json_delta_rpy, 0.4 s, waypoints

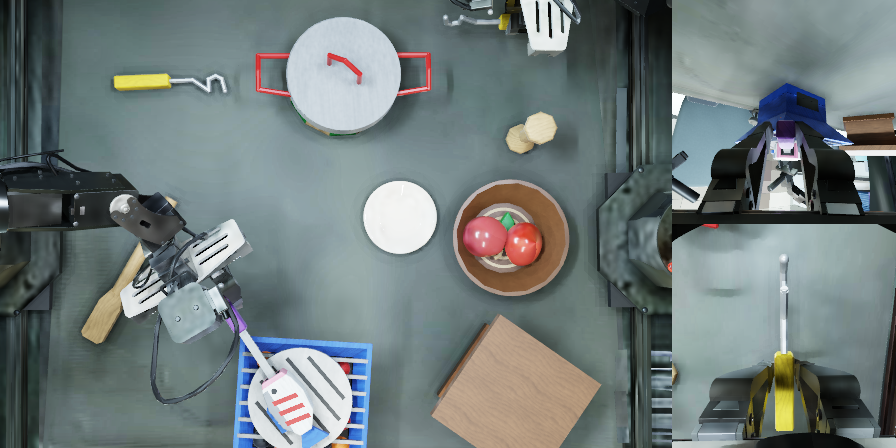R 293 -243 50, 0 17 -99, 100 1 0, 17. L -84 126 104, -60 -36 -71, 54 -84 -3, 21. Camera -2 -3 844, 3 -1 -100, 0 -100 1

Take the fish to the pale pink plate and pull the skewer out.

{"right": {"position": {"x": -3.7, "y": 2.6, "z": 12.8}, "rotation": {"roll": 0.0, "pitch": 0.0, "yaw": -1.3}, "grip": 0.00}, "left": {"position": {"x": 1.0, "y": -5.2, "z": 4.7}, "rotation": {"roll": -1.5, "pitch": -0.5, "yaw": -0.1}, "grip": 0.00}}
